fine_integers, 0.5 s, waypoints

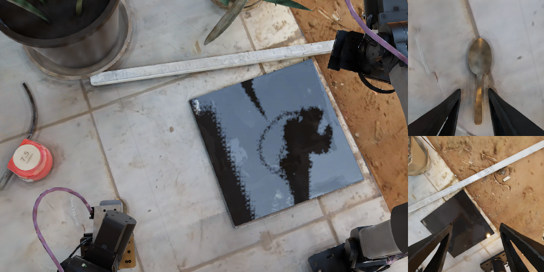R 331 -406 221, 23 -15 -96, -59 -81 -1, 78. L 208 149 17, 32 -8 -94, -29 -96 -1, 44. Camera 94 -8 1103, 23 -9 -97, -35 -94 0
33139,-40564,22125,28900,-9402,4176,7815,20757,14907,1652,30294,-4454,5244,4444

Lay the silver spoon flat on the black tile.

33140,-40555,22125,28909,-9379,4174,7806,21009,14685,1434,30196,-4433,5395,4075
